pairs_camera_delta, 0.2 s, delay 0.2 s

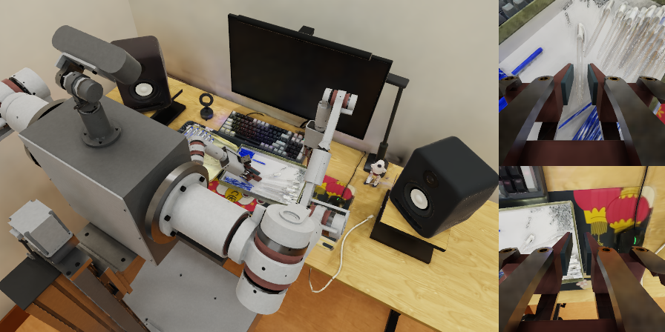R 226 -1 1245, 0 64 77, 85 41 -34, 15. L 29 38 1328, 63 37 69, 23 76 -61, 19. Camera 1081, 0 -63 -78

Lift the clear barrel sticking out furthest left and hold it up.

R: position x=+0 y=+0 z=+0 grip=-1 | L: position x=+0 y=+3 z=+3 rotation rx=+0.0 ry=+0.3 rz=+0.5 grip=-1
